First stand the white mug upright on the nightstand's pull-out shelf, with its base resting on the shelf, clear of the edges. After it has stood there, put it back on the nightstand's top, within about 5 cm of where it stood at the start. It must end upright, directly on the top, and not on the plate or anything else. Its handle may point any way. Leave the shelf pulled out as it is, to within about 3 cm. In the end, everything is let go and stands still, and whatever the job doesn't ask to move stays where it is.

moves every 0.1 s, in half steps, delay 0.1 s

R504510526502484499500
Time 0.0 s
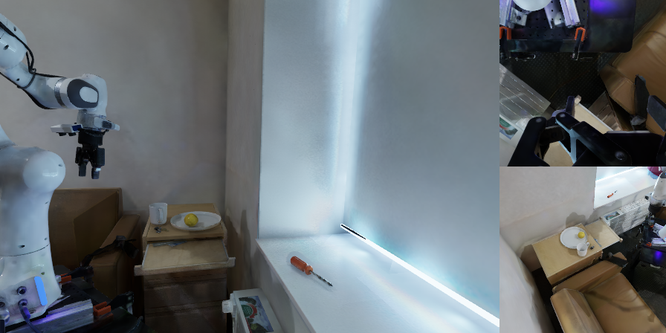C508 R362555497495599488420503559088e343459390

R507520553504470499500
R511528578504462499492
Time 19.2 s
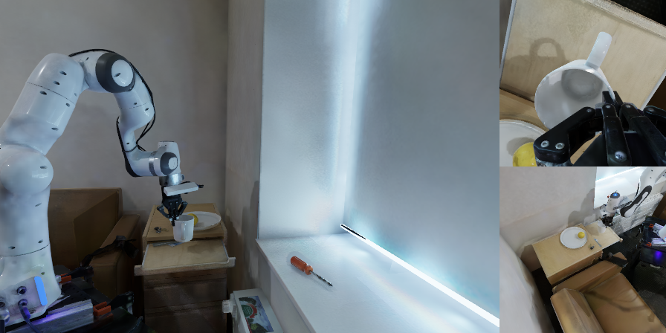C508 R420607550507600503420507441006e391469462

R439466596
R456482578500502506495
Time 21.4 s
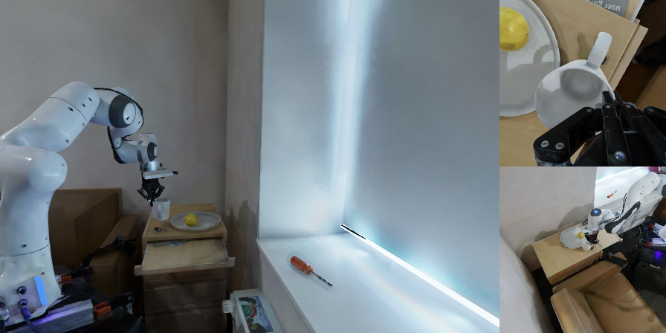C508 R382605601505600503420506441006e380494489

R483516569
R493526555
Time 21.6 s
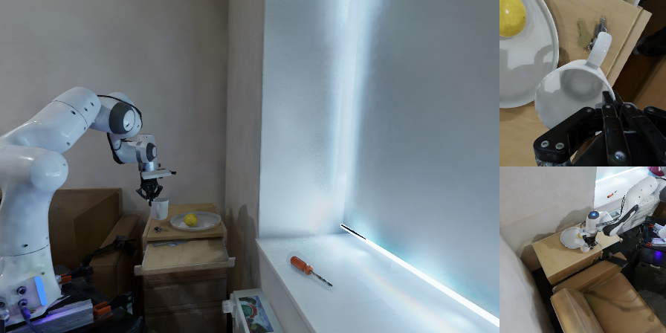C508 R378607607505600503420506441006e378499492

R498528547
R502526539
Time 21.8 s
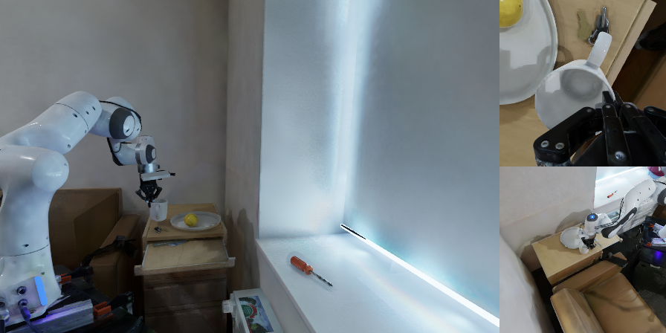C508 R377610609505600503420506441006e377503494

R501518535
R502506531
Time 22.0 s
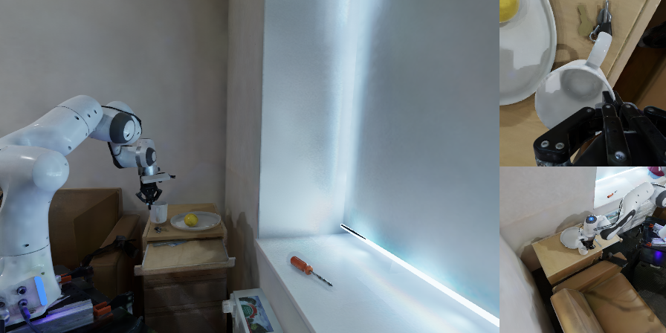C508 R377612610505600503420506441006e376506495

R504502526
R506500523
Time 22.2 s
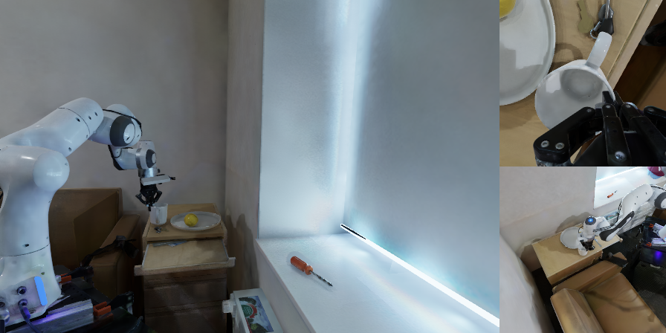C508 R377614611505600503420506441006e376508496

R506502519
R507506516
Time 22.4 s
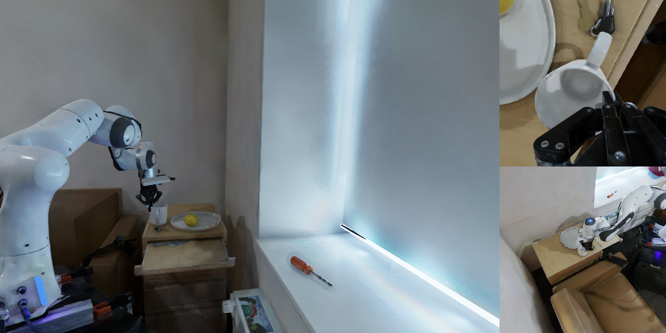C508 R376614612505600503420506441006e376509496

R507510515
R507510515
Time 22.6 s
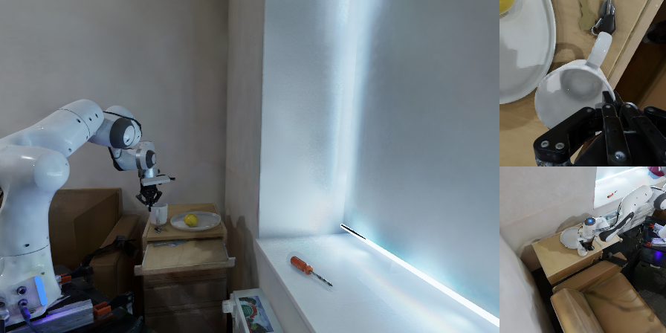C508 R376614612505600503420506441006e376509497

R509510514
R508510512
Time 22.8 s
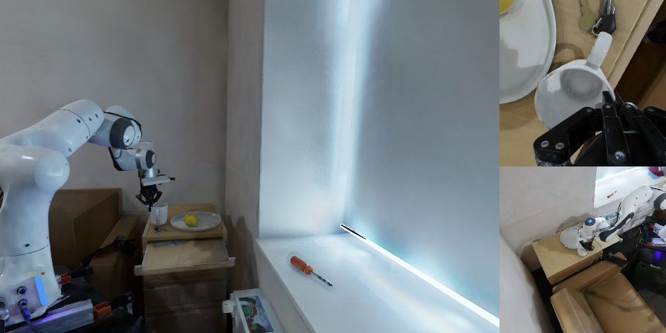C508 R376615612505600503420506441006e376510497

R508508512
R508508512
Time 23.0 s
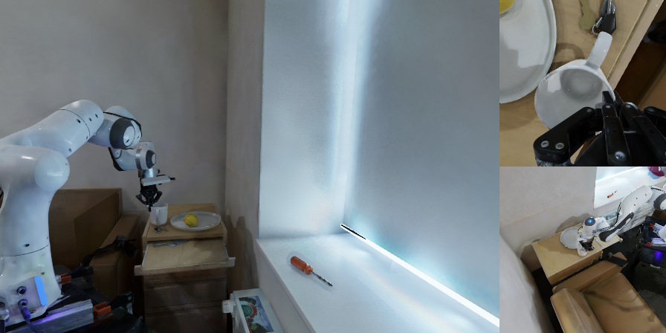C508 R376615612505600503420506441006e376510497

R508508512
R508508510
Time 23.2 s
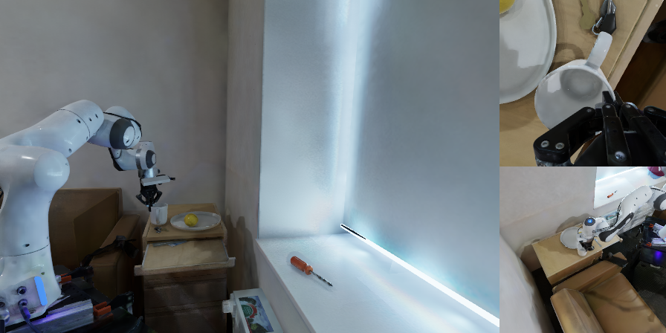C508 R376615612505600503420506441006e375510497

R507508508
R506508506
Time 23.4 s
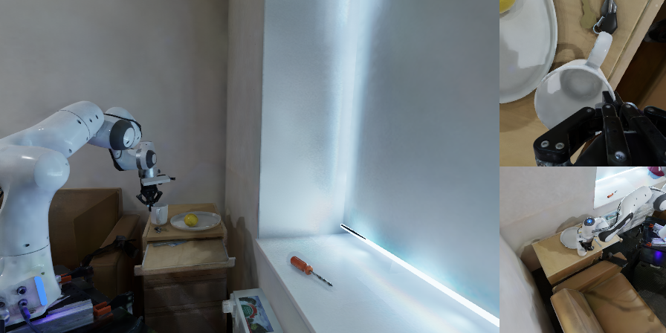C508 R377615613505600503419506441006e375511497

R506508504
R503508503
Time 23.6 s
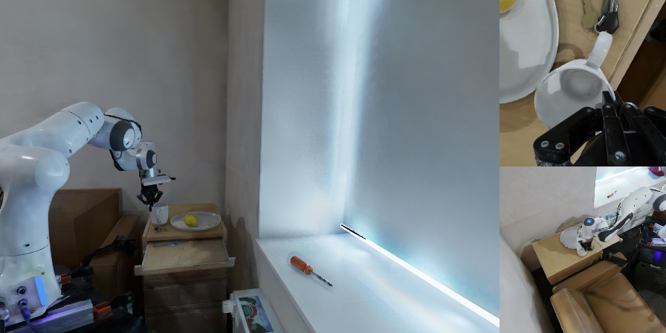C508 R377615614505600503419506442006e375512497

R502508499
R501508497
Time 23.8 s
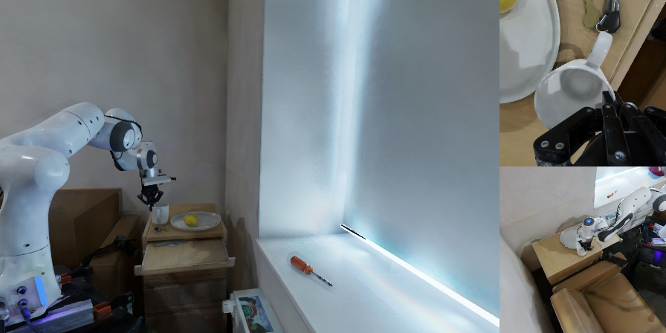C508 R377615614505600503419506442006e375512498

R499508498
R499508498
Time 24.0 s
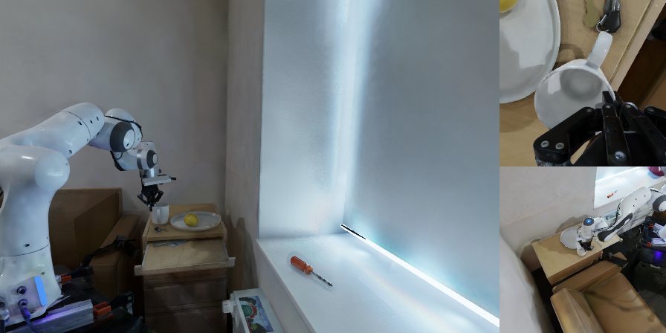C508 R377615614505600503419506442006e375512498

R499508496500498500525
R499508496500498500525
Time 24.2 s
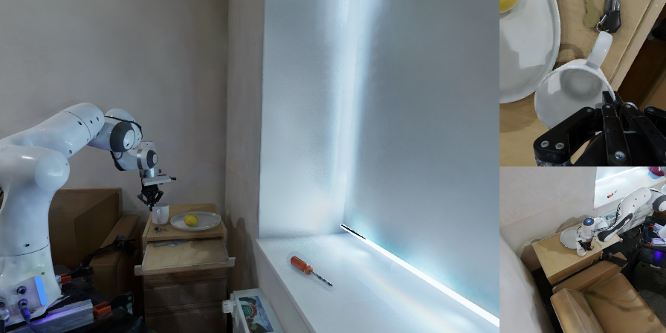C508 R377615614505600503419506442006e375513498

R499508496500498500524
R498498501501498502521
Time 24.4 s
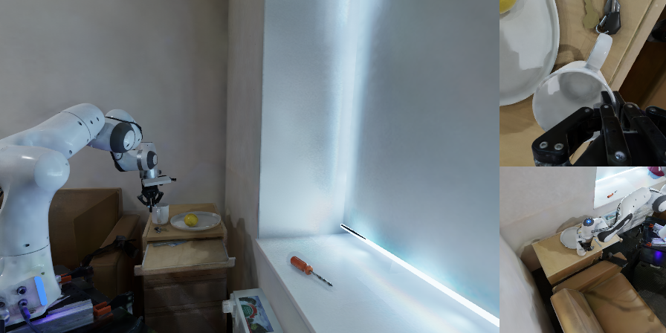C508 R378617613505600502419506442015e375513498

R497486505503498501511
R498480507
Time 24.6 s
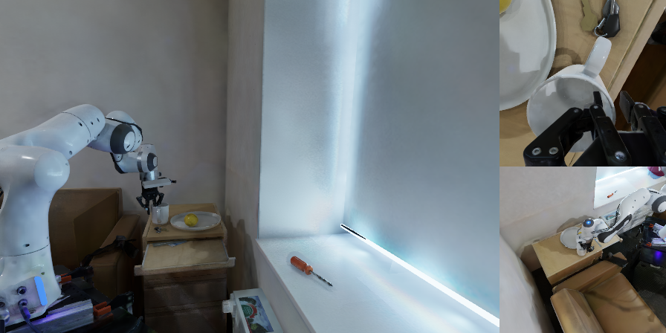C508 R378618613505600502419505442031e375514498

R497482505
R496486501
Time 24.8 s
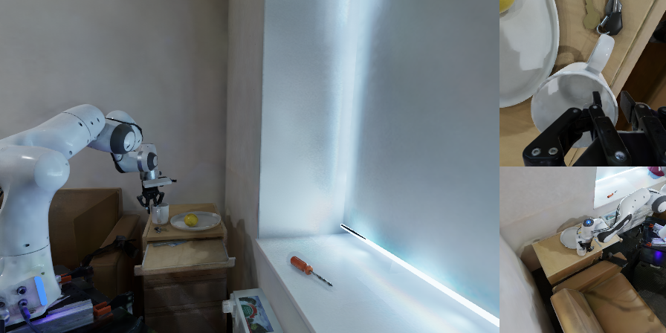C508 R378617614505600503419506441031e375514498

R495490497
R494494496
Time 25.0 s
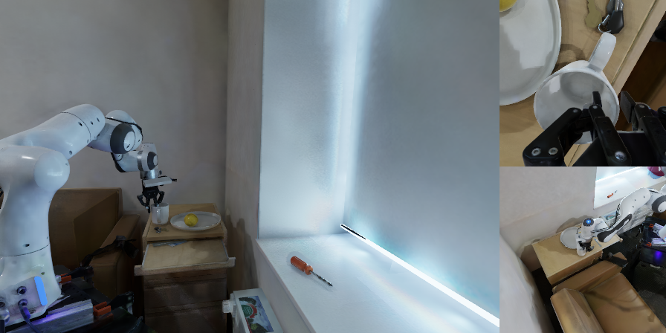C508 R378616614505600503419506441031e375514498

R494496494
R496500493
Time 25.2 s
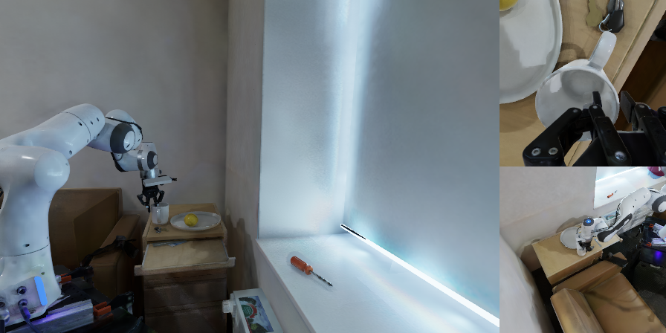C508 R378616615506600504419507441031e375513498

R498500492
R497474490498500501520
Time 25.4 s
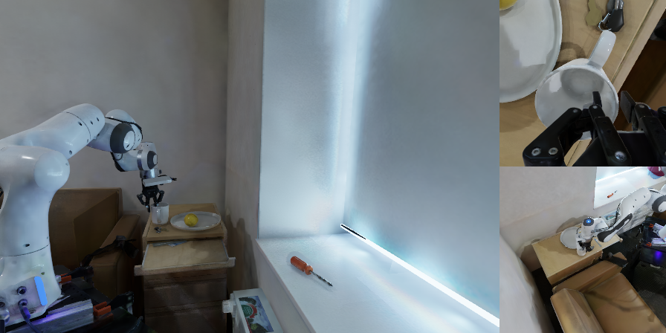C508 R378616615505600504419507441031e375513498

R495446491498500501520
R494404489498500501517
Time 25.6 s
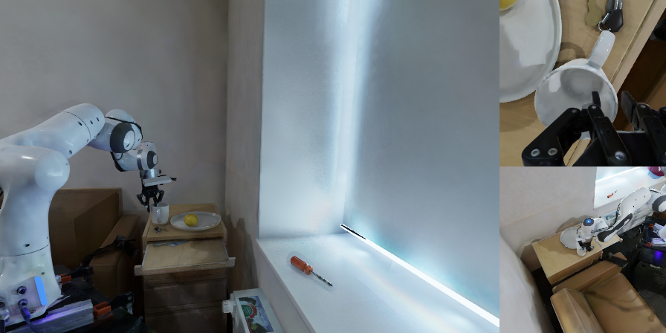C508 R378615615506600504420507441038e375513498

R493372485498500501507
R494370481
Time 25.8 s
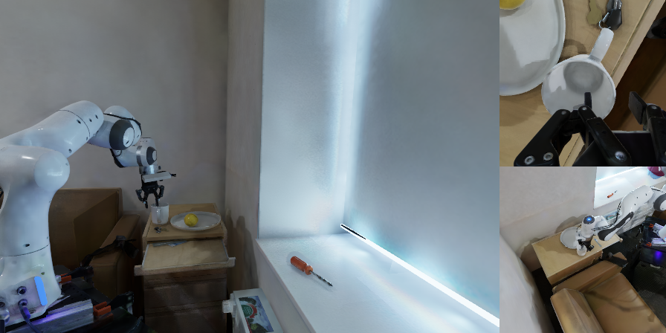C508 R377606616506600505420508441050e375508496

R493382477
R497428478495502504500
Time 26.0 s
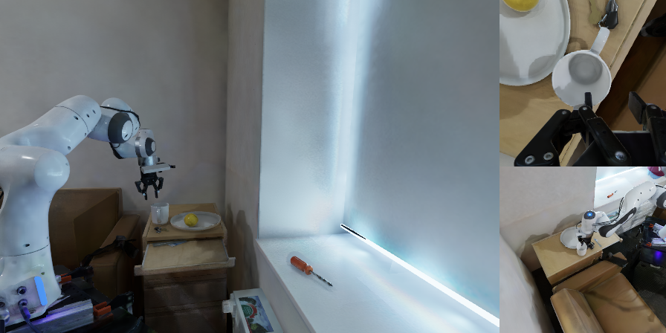C508 R376595615507600505420509441050e374503495

R499468479495502504500
R501498483495502504500
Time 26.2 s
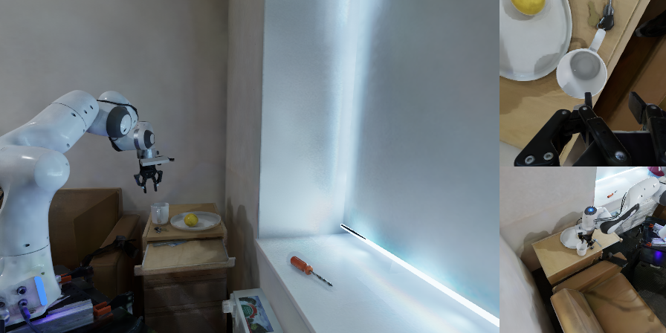C508 R376590615507600505420509441050e374500493

R502510487496502506500
R501510489496502506500
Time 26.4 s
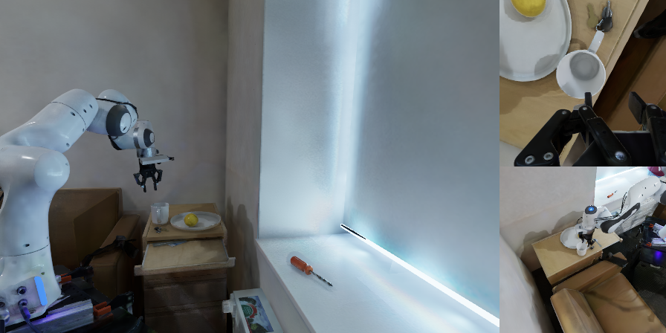C508 R376590614507600504420508441050e374499493

R502506493
R501502496
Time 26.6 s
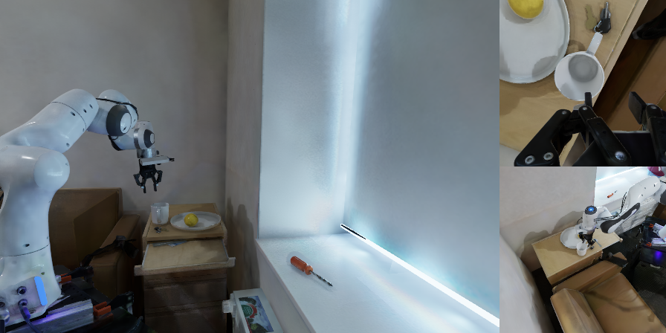C508 R376591613506600504419507441050e374499493

hold
hold
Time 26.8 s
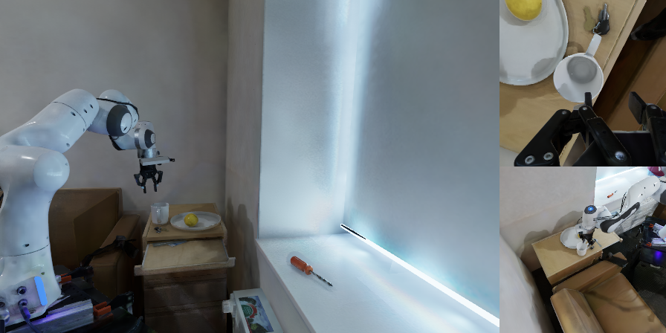C508 R376591613505600503419506441050e375499493

hold
hold
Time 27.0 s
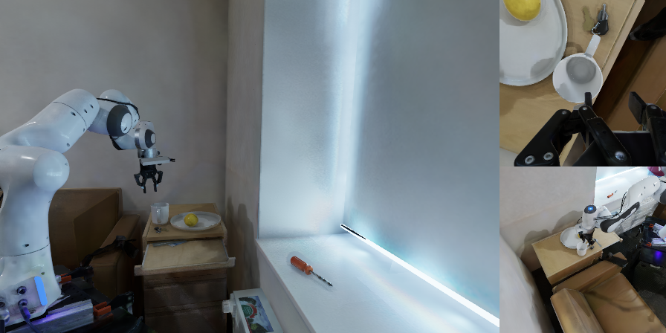C508 R376591612505600503419505441050e375499493

hold
R501500504
R501500504
R501500504
R501500504
R501500504
R501500504
R501502504
R501502504
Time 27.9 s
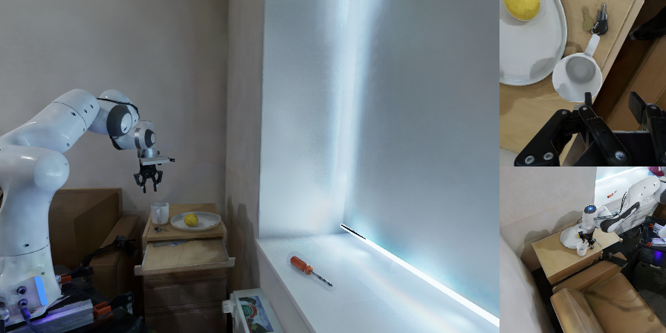C508 R376590613505600503419505441050e375499493

hold
hold
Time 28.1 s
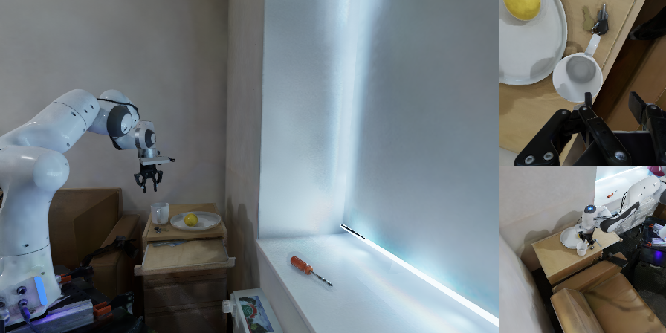C508 R376591613505600503419505441050e375500493

hold
hold
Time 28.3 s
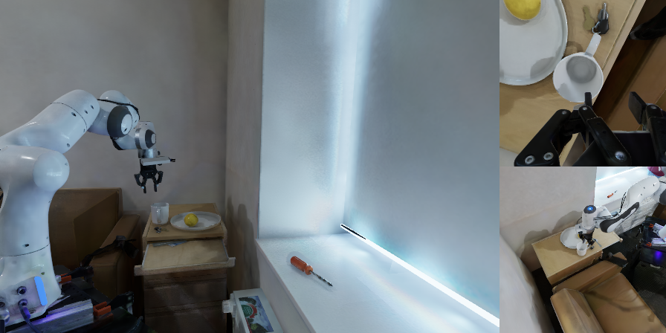C508 R376591613504600503419505441050e375500493

done
